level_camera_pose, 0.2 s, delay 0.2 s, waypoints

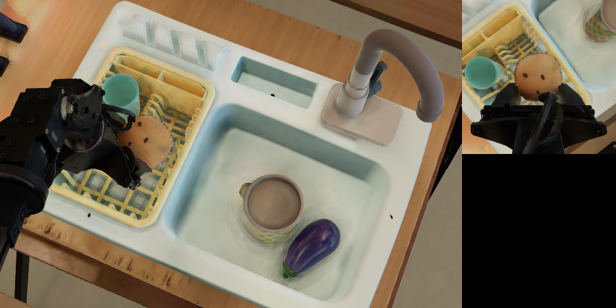R -107 621 216, 23 97 12, 49 -1 -87, 43. Camera 741, 0 95 32, 100 0 0
R473655304523597512549499413043

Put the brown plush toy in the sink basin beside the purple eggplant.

R482651304520597512506511401038
